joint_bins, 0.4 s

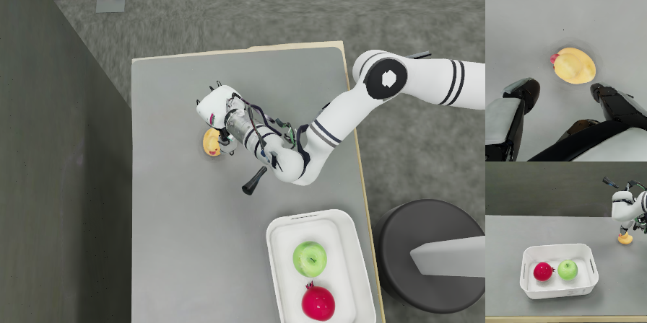R joints -88 58 -37 58 46 -79 115, 527 -100 90, 7 4 -100, 41 -91 -1, 59, tips 24 28 157, 22 111 166, 3 66 88, -17 69 81, -37 69 77. Camera 495 216 961, -2 -27 -96, -100 9 0

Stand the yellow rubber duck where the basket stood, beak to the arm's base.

116 136 129 110 128 137 128 175 128 128 128 128 128 128 128 128 128 128 128 128 128 128 128
